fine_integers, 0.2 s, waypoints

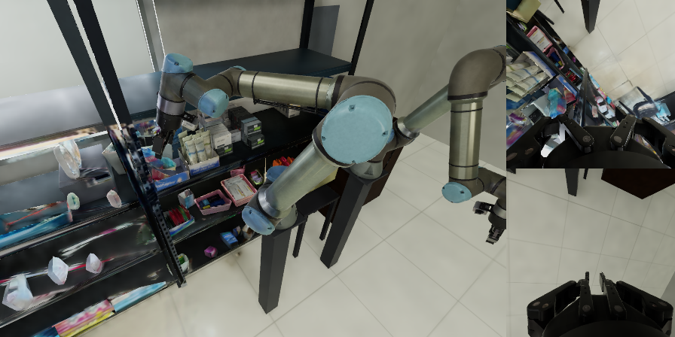R -523 -416 -46, -15 -26 -95, 21 -95 22, 25. L 252 605 302, 21 29 -93, -78 62 1, 88. Camera -482 711 785, 65 -42 -64, -54 -84 1
-52330,-41607,-4570,28713,2822,-2585,2451,25165,60518,30234,-12201,25302,2387,8756

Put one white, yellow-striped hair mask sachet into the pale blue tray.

-52330,-41608,-4569,28697,2814,-2595,2395,31293,55742,19604,-11124,26853,1928,8760
